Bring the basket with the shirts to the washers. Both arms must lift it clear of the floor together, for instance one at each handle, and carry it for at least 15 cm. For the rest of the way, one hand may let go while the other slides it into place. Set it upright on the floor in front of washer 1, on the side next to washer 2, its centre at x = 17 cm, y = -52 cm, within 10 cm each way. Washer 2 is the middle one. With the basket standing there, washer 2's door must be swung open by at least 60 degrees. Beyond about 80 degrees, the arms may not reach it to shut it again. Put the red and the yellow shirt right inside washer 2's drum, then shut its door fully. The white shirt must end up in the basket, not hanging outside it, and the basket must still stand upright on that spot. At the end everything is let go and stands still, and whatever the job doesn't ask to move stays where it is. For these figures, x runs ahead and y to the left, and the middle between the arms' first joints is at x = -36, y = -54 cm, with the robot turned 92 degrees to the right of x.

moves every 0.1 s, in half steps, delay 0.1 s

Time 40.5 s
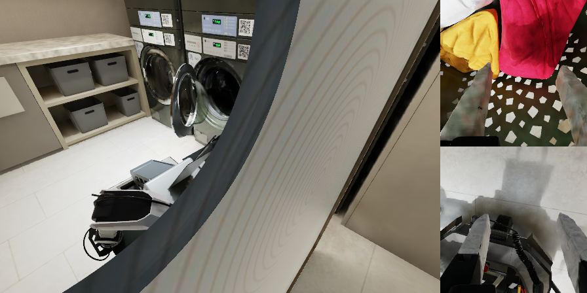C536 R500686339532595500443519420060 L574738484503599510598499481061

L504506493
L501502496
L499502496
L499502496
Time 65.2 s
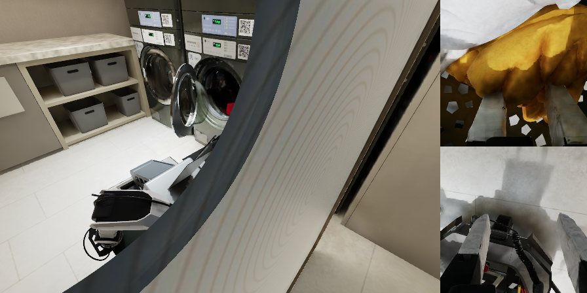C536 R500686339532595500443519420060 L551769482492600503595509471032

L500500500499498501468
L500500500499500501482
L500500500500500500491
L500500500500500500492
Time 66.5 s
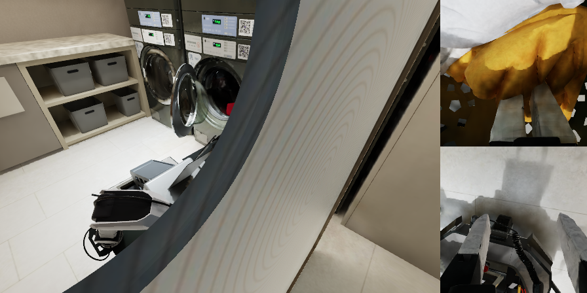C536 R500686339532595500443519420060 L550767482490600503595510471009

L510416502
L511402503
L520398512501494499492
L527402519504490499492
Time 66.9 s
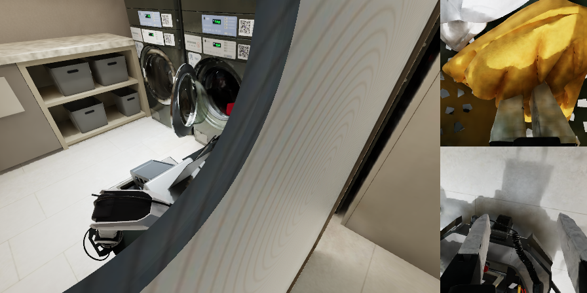C536 R500686339532595500443519420060 L551752482490599502595510470009

L539406529506488497492
L546408533504488496492
L549402539506488492492
L549394542509488489492
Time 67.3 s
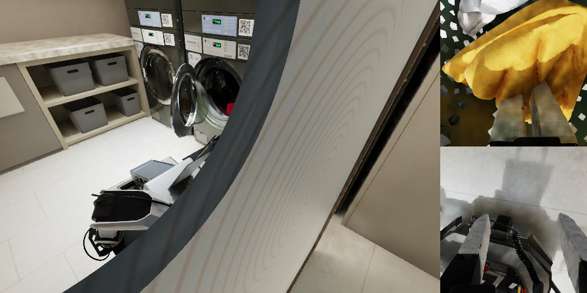C536 R500686339532595500443519420060 L556735487488599504597512477009

L541386541513486487492
L532380541514486486492
L522378543516486482492
L515376544517486480492
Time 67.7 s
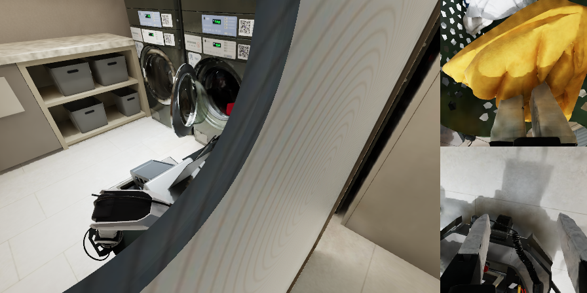C536 R500686339532595500443519420060 L561714494493599509599508486009

L507378550520486480492
L498380552521486479492
L488386559524484479492
L479390562526482480492
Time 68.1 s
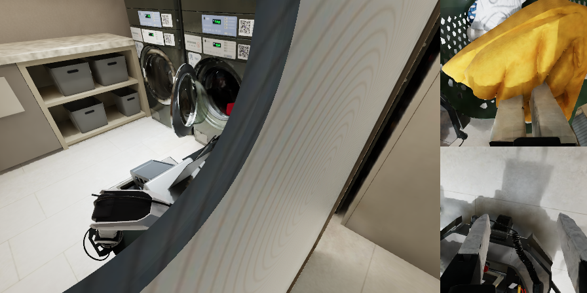C536 R500686339532595500443519420060 L561692502503598520600498494009

L468398573526482480492
L462406582527482482492
L459428579524482485492
L462446567520486486492
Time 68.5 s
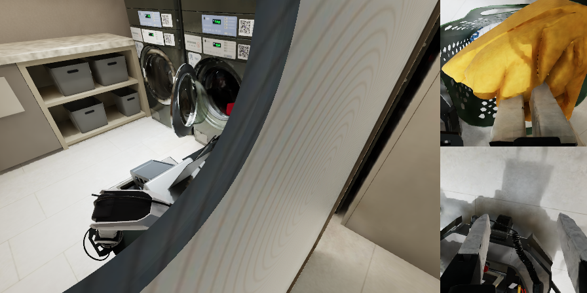C536 R500686339532595500443519420060 L555674515511593535599487503009

L463456562517488489492
L474468542511490494492
L475470546513492493492
L470468558516492493492
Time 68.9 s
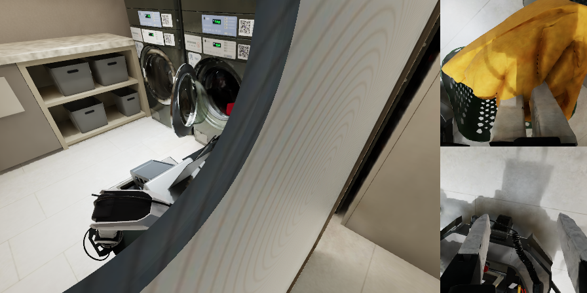C536 R500686339532595500443519420060 L548668525514589543598481508009

L461464569517490492492
L473474549513494493492
L471476548513494493492
L467474558516492493492
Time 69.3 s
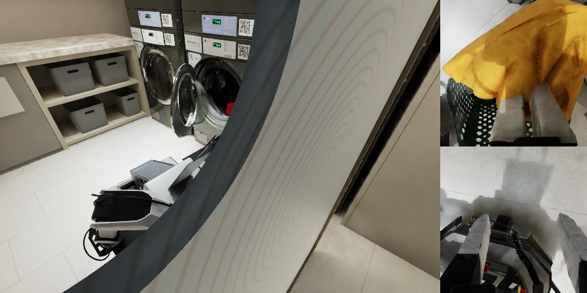C536 R500686339532595500443519420060 L543664534515585550596476512009

L460468570518490493492
L473478549511494494492
L473480549511494494492
L467476560516494493492
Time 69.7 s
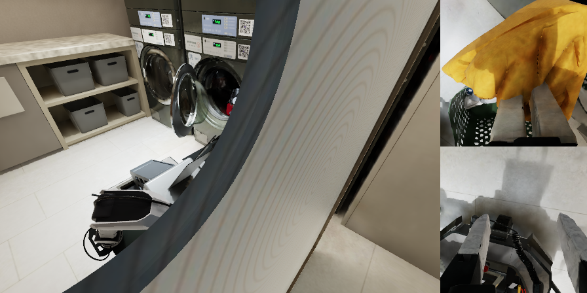C536 R500686339532595500443519420060 L537661544516581557595471515009

L460472573518492493492
L470480552511494494492
L474484551511494494492
L471480562516494493492
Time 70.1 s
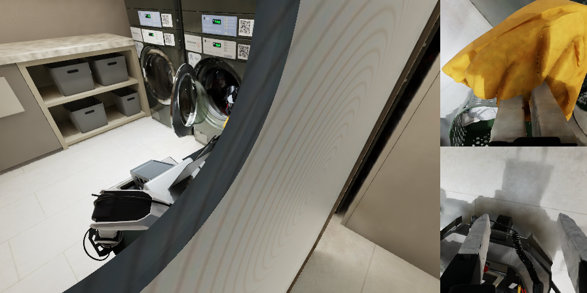C536 R500686339532595500443519420060 L531659554517576563593466516009

L464478575518492493492
L473482552513494493492
L477486553513496493492
L477482565516494493492
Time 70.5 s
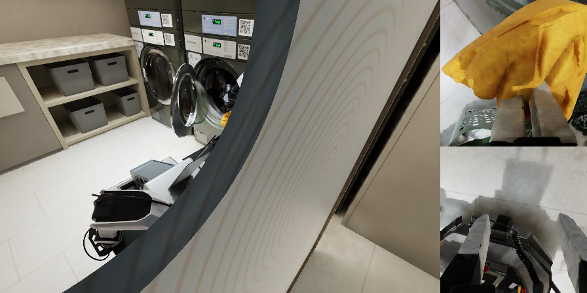C536 R500686339532595500443519420060 L525657565517571569590461518009

L471482579518494493492
L478486555511496494492
L482490556513496493492
L488488568516494490492
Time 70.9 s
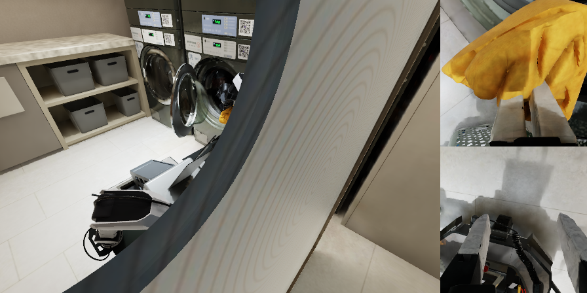C536 R500686339532595500443519420060 L521657575518566573588456518009

L486490580518494490492
L492494555511498494492
L499498557511500494492
L508496568514498492492
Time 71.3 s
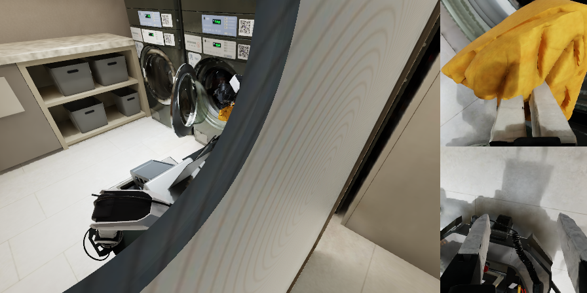C536 R500686339532595500443519420060 L518658588518558579583448519009

L509500581517498492492
L508502554511500494493
L512502552511500494493
L520502564514498492493
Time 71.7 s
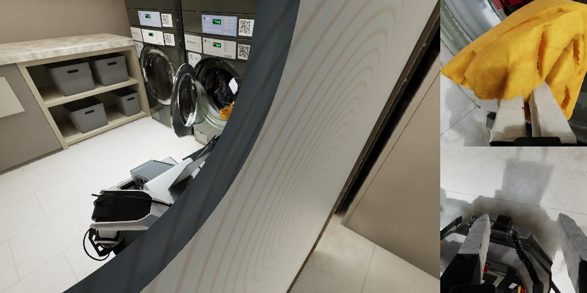C536 R500686339532595500443519420060 L519661599520553583580442517009

L523508575516498490493
L522508551509502494493
L523508550510500496493
L532514556511500492493
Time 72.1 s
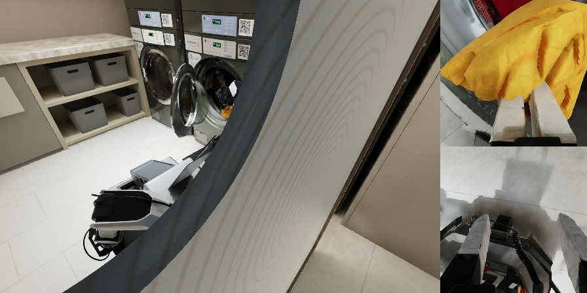C536 R500686339532595500443519420060 L522664610521547586576437516009

L536520563514502492493
L538526558511502492493
L539526557510500490493
L532516539507502493493
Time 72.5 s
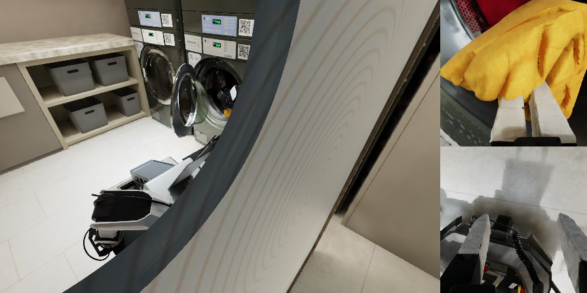C536 R500686339532595500443519420060 L527670621523540589571431513009

L532514533509502497493
L529512533509500494493
L526512533509500494493
L528508526507502496493
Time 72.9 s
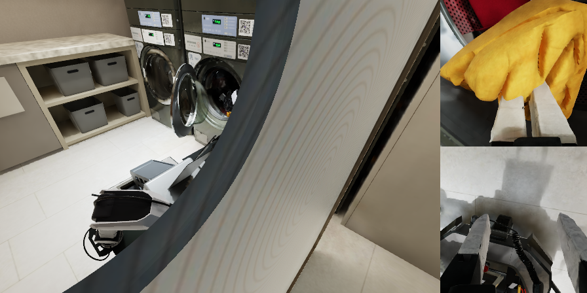C536 R500686339532595500443519420060 L532676627524537590568428512009

L524498521509502497493
L520498517507502496493
L520500514507502496493
L520500512
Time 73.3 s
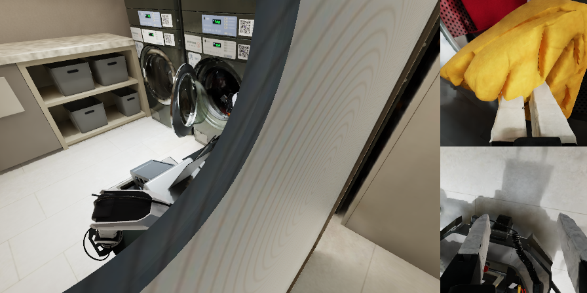C536 R500686339532595500443519420060 L534679631525534591567426509009

L517498509
L515500507503502497493
L515502507
L517502509
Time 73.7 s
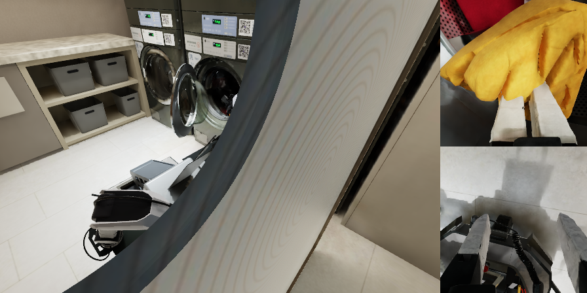C536 R500686339532595500443519420060 L536679632525532591566425508009

L514498506
L511496503
L508496500
L510496502
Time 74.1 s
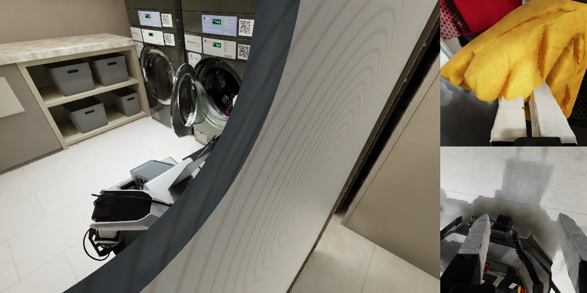C536 R500686339532595500443519420060 L537680633525531592566425507009

L508496500
L508498500
L507500501
L506500500
L506500500
L503502500
hold
L503502500500500497525
L501500501500500497525
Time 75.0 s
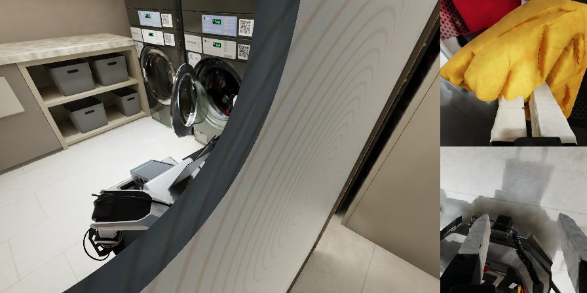C536 R500686339532595500443519420060 L537679633525531592566425507009

L499500501501500501519
L489496503
L490496501
L491498503
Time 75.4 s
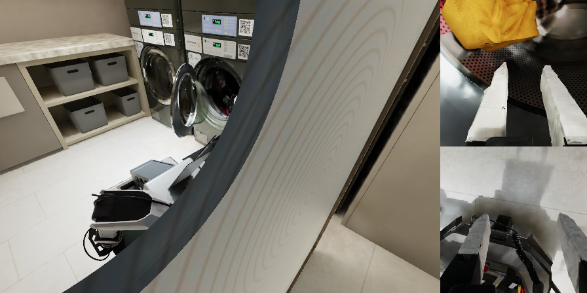C536 R500686339532595500443519420060 L539680633527532591565425507032

L493498501
L496498501
hold
hold
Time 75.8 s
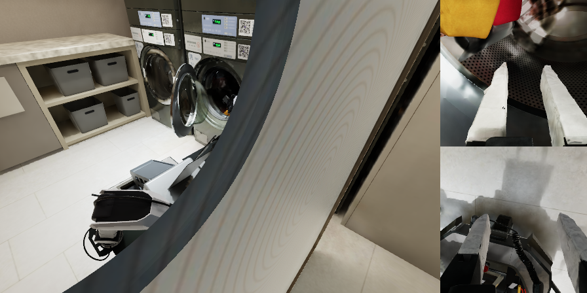C536 R500686339532595500443519420060 L538680633526531591565425507032

hold
hold
L490490498499498501468
L479482496499494504468
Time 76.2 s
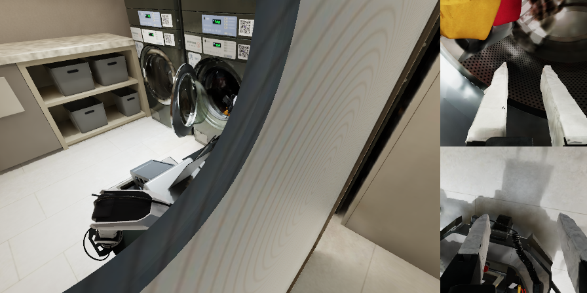C536 R500686339532595500443519420060 L538680633526531591565425507032

L453458487497488508481
L437442478496484513500
L423424469496478516500
L418416462494476517500
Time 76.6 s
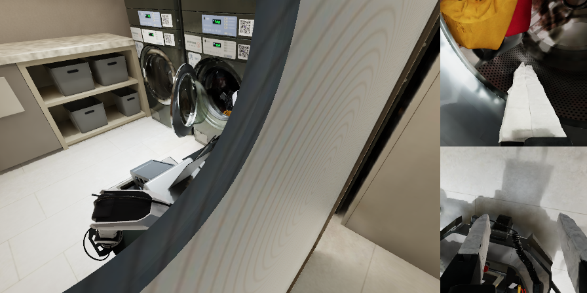C536 R500686339532595500443519420060 L529672630516535592570430514000

L423412455493476518500
L426410452493476518500
L433408451493476518500
L434408450493476518500
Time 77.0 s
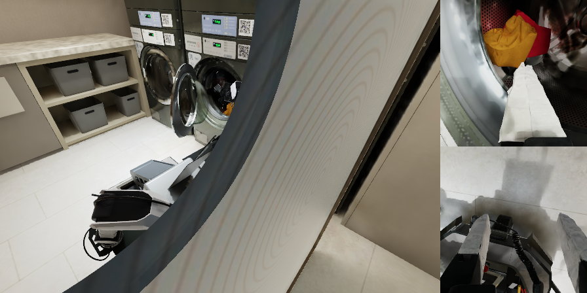C536 R500686339532595500443519420060 L513656622495540592575441529000

L440406447494476520500
L440404444494476520500
L443402444496478521500
L443400444496478521500
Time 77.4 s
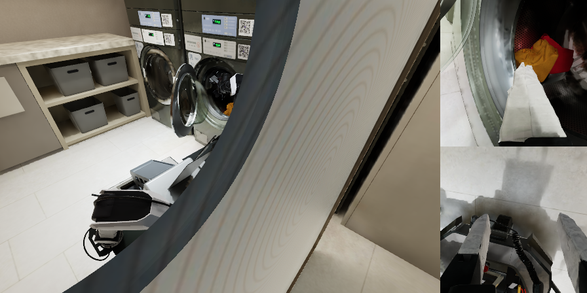C536 R500686339532595500443519420060 L501639612474543587577455545000

L441406443496476521500
L440406441496476521500
L436410443496476521500
L433412443497476520500
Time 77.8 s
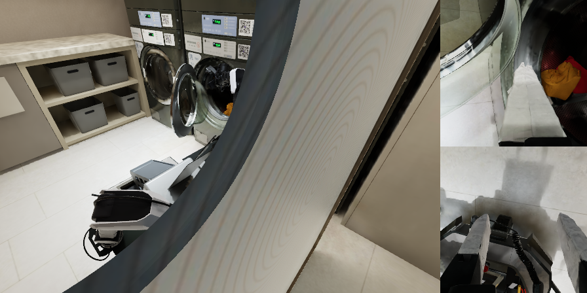C536 R500686339532595500443519420060 L488622600453540579574469560000

L429418444497476520500
L423422444494476520500
L417426447494476520500
L413428448496476521500
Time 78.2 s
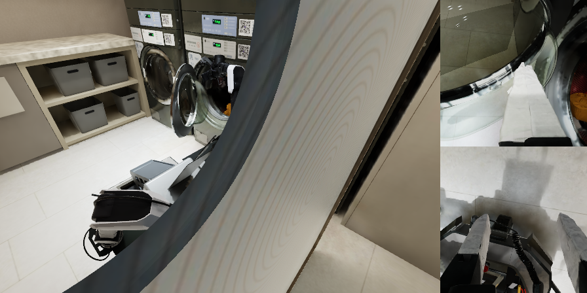C536 R500686339532595500443519420060 L474605589435534568567483572000

L421446457496478518500
L431464467496482513500
L440472472496484510500
L458482483496490507500
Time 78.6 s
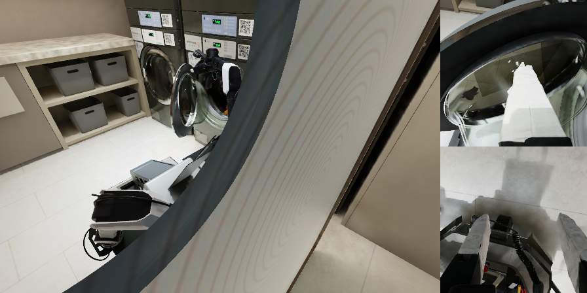C536 R500686339532595500443519420060 L459594581423527557558493581000

L463486485497492506500
L463488485497492506500
L465488487499492507500
L469490486497492506500
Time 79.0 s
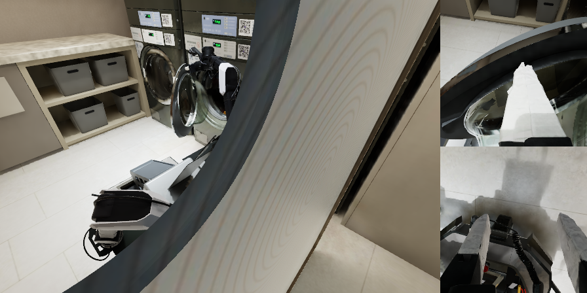C536 R500686339532595500443519420060 L453591578418524553553496584000

L477494491499494504500
L483494494
L483498494497496503500
L485496493
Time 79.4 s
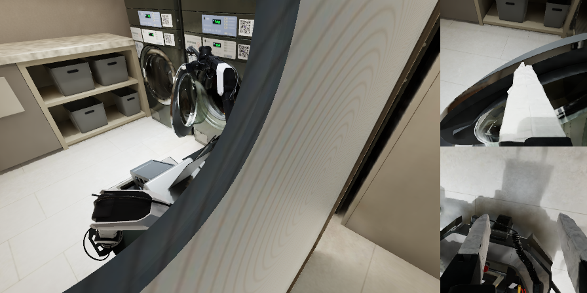C536 R500686339532595500443519420060 L448589576416522549550499587000

L486500494499498501500
L486498494499498501500
L487498496
L493500499
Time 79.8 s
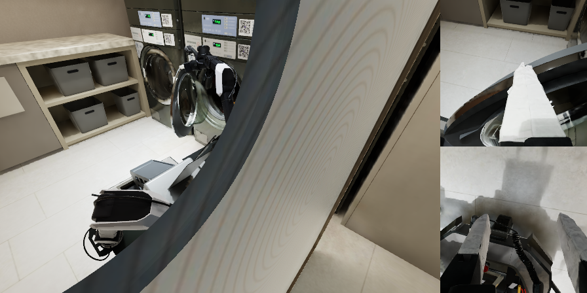C536 R500686339532595500443519420060 L445588575414521547548500588000

L497504500
L501504501
L501504501
L501504501
L501504501
hold
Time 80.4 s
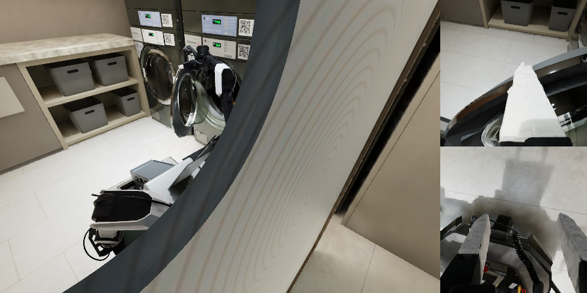C536 R500686339532595500443519420060 L444588574414520547548500588000

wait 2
L499502501497498500500
L496502504
L484504510499494501500
L477508511497490503500
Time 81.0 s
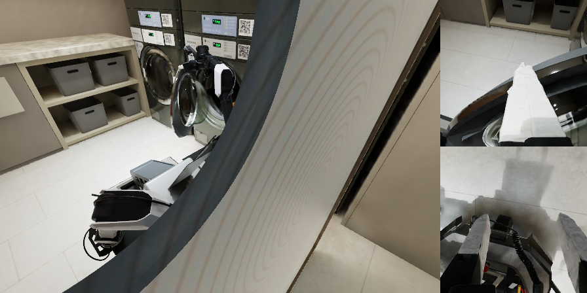C536 R500686339532595500443519420060 L443588575413521545546501589000

L469520517497488506500
L463530519496490507500
L473534521493494504500
L481536518493498501500
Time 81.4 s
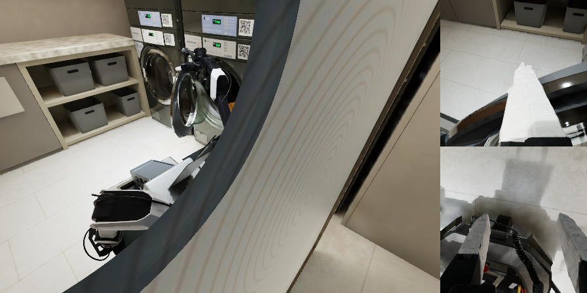C536 R500686339532595500443519420060 L437592577410519538540506591000

L500526511494506494500
L514522509493512487500
L534522503489518483500
L550524499485522479500
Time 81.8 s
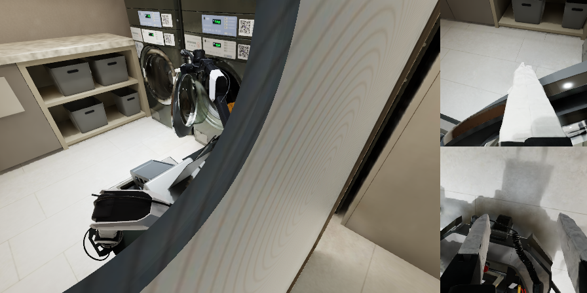C536 R500686339532595500443519420060 L437594578412522542544507590000

L561526496482528476500
L567528494479530476500
L568530492478532477500
L569532494476534479500
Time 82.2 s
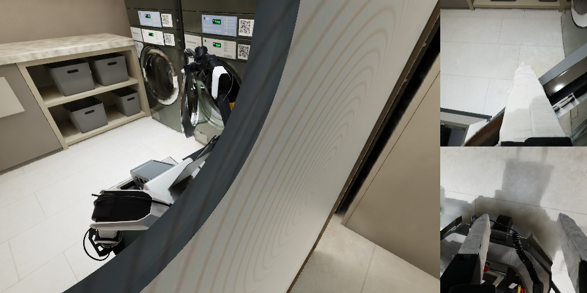C536 R500686339532595500443519420060 L448595578425537555561507579000

L568530495479534481500
L568528498482534481500
L564518499490532487500
L561508496496532490500
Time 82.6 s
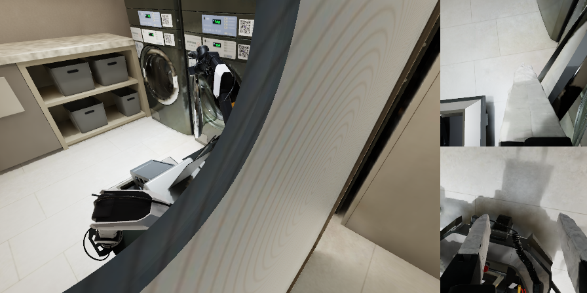C536 R500686339532595500443519420060 L459600577443552564577507563000

L564506491501532493500
L564504494506532494500
L569512494507532496500
L576516498507534496500
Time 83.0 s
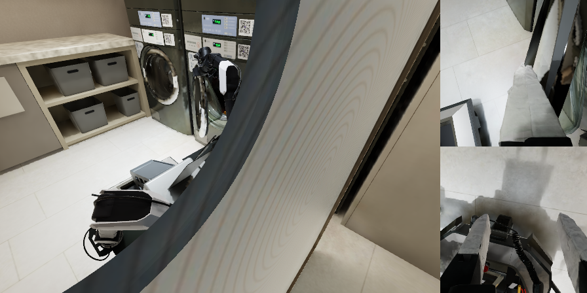C536 R500686339532595500443519420060 L472602577464554576591502541000

L555514499504522499500
L558512505506520500500
L569510511510524499500
L565512509509520497500
